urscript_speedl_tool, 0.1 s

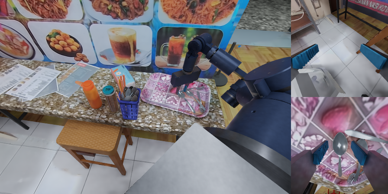R 220 643 589, -1 100 1, 92 1 39, 50. L -652 840 11, -51 66 55, 75 3 66, 91. Base. Head -42 50. Camera 682, 0 76 65, 100 1 0

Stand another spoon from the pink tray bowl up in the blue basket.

speedl(in_tool([0.001, -0.001, 0.013, 0.00, 0.00, 0.00]), a=5) # right
rq_move(119) # right
speedl(in_tool([0.000, 0.000, 0.000, 0.00, 0.00, 0.00]), a=5) # left
rq_move(1) # left
set_base([0.000, 0.000, 0.00])
set_head([0.00, 0.00])
